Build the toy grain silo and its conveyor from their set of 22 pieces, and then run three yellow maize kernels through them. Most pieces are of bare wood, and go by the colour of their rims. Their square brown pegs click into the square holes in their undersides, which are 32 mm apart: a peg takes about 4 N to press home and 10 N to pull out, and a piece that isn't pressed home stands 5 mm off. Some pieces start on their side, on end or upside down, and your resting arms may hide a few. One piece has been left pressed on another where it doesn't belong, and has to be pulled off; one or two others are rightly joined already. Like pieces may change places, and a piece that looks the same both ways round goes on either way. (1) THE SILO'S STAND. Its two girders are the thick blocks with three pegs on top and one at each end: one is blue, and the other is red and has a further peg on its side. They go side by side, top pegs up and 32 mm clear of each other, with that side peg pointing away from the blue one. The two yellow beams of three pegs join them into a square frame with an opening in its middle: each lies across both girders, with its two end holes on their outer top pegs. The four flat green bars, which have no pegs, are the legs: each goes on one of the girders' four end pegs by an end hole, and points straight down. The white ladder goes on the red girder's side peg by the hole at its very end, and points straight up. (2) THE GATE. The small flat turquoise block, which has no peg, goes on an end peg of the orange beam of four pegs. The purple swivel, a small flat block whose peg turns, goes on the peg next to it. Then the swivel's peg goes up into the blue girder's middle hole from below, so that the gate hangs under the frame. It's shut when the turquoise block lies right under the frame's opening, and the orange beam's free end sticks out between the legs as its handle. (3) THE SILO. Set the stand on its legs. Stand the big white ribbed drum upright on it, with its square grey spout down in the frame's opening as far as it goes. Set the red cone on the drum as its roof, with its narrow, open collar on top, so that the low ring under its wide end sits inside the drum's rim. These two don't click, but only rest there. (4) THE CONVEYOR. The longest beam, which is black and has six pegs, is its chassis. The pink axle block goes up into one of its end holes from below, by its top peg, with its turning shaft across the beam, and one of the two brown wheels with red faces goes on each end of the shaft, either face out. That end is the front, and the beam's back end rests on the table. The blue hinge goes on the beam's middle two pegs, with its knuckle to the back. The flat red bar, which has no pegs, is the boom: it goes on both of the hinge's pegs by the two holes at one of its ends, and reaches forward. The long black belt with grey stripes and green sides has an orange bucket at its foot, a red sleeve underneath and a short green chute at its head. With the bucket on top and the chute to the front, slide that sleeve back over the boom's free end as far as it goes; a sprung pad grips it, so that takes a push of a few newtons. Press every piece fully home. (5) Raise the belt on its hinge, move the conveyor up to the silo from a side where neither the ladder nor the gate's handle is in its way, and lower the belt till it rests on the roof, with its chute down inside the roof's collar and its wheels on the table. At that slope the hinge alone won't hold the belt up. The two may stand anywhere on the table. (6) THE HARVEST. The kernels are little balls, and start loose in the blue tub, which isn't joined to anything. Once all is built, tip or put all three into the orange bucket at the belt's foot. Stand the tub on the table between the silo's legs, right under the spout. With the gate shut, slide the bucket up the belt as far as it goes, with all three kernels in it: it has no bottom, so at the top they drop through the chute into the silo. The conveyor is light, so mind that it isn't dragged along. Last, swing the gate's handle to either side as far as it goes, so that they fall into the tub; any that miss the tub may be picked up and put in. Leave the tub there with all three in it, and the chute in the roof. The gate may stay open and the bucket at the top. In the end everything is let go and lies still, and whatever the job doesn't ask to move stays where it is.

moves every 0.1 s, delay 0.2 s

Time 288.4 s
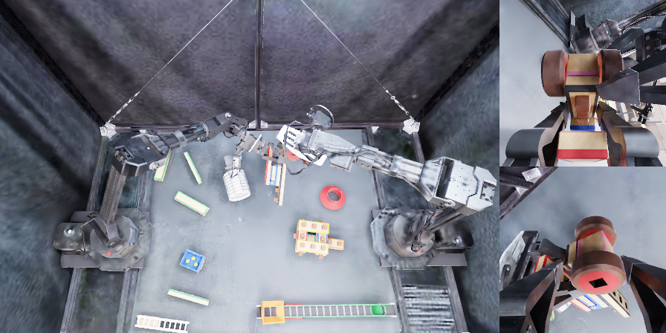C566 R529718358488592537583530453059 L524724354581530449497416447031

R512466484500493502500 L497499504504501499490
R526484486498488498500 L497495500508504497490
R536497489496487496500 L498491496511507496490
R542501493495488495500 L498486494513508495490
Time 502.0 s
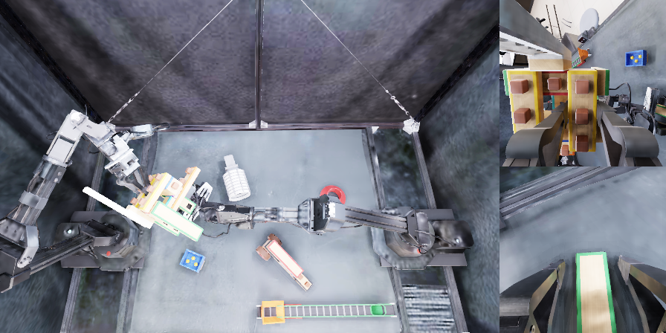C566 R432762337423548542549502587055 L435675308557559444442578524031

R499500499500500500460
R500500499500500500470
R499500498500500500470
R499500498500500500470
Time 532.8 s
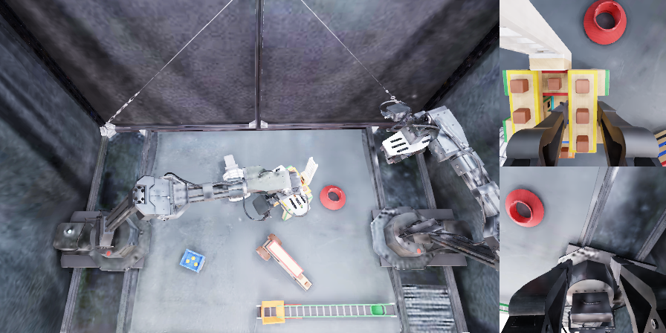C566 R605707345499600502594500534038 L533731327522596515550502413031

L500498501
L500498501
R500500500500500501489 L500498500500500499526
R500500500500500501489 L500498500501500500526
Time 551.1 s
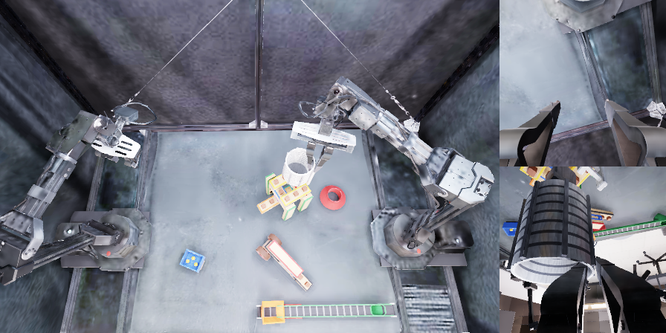C566 R538685327486589456596501471005 L404706344501600498406501534055

R494512500497498500496
R495509499497498500496
R495507499497498500496
R495506499497498500496
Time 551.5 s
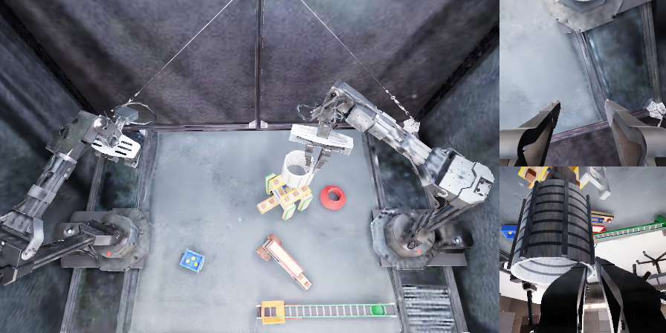C566 R538688327487589456596500471005 L404706344501600498406501534055

R495506500498498500496
R494506500498498501496
R495506500498498500496
R496504500
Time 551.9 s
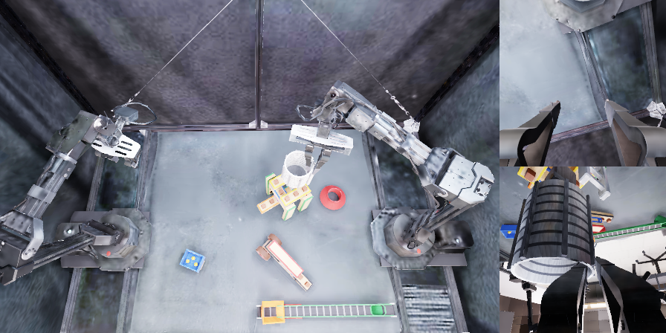C566 R537688327487589455596500472005 L404706344501600498406501534055

R498503499
R498501499
hold
hold
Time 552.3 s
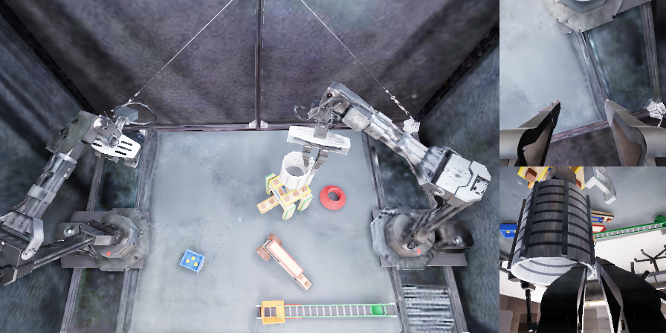C566 R537689328487588454596499473005 L404706344501600498406501534055

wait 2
R499501499
R499503500500500501496
R500503499
R501503499
R502502499
R501501499
R502501499
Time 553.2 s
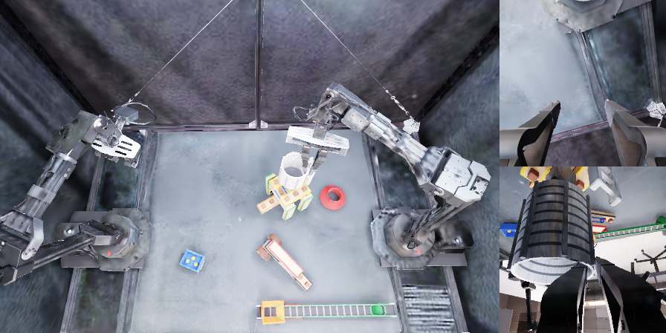C566 R536690328487588454596500473005 L404706344501600498406501534055

R502500499
R502502499
R501503499
R501504500
R501506500
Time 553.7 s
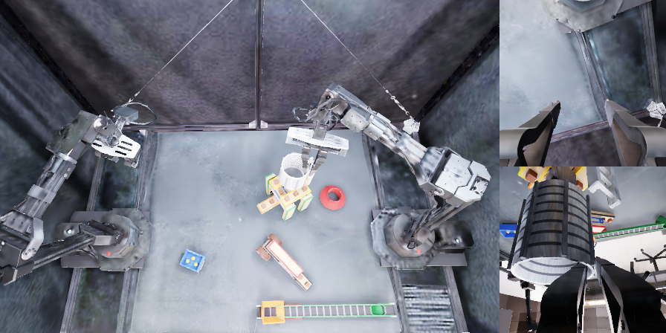C566 R536691327487588453596500473005 L404706344501600498406501534055

R501504500
R501504500
R501505500
R501505500
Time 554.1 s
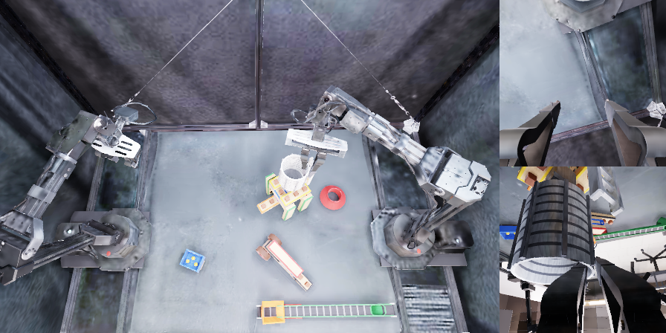C566 R536693327487587453596500473005 L404706344501600498406501534055

R502505500
R502506500
R500500500
R500500500
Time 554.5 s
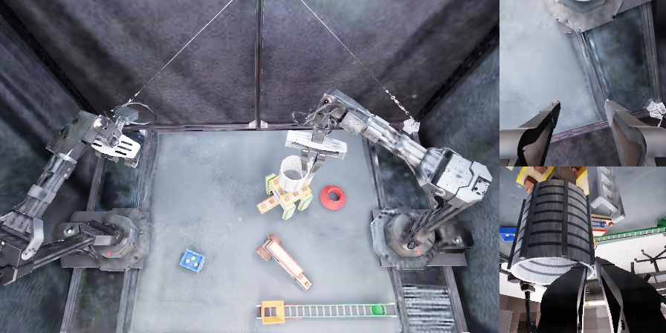C566 R536695327487587453596500473005 L404706344501600498406501534055

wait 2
R500501500
R500501499
R501501498
R501502497
R501501497
R501501497
R501502497
R501502497
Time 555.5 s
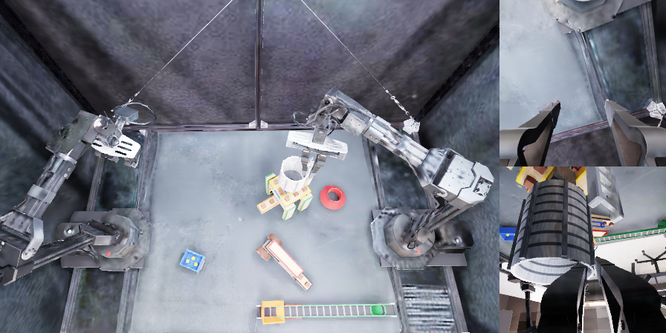C566 R536695327486588454596501473005 L404706344501600498406501534055

R501502498
R501501498
R501501498
R500501498
R500501498
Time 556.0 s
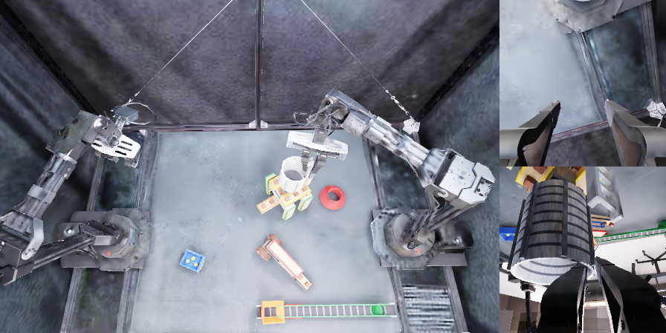C566 R536695327486588454596501473005 L404706344500600498406501534055

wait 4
R499501501
R499500502
R498500503
R498500504
R497500505
R497499505
R497500505
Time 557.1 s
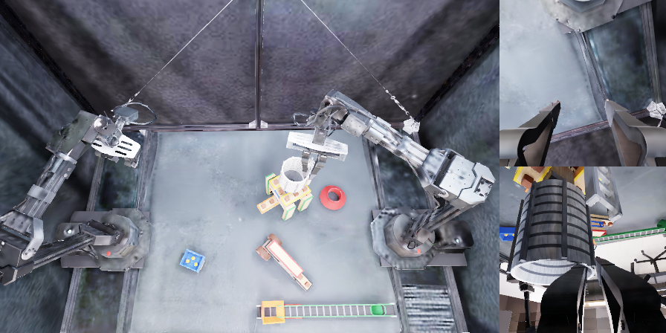C566 R536695326487588454596500473005 L404706344500600498406501534055

R498499505
R498500504
R498500504
R498499505
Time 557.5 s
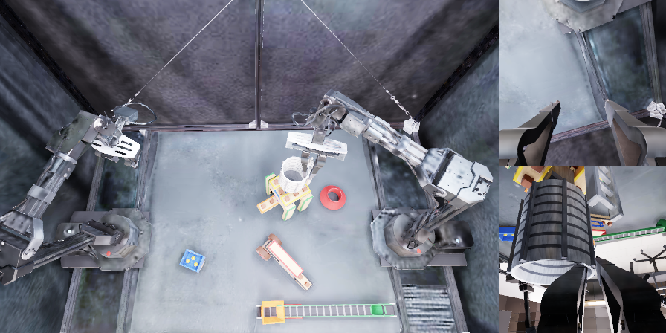C566 R536695327487587453596500473005 L404706344500600498406501534055

R498500504
R499499504
R499500503
R499499502
hold
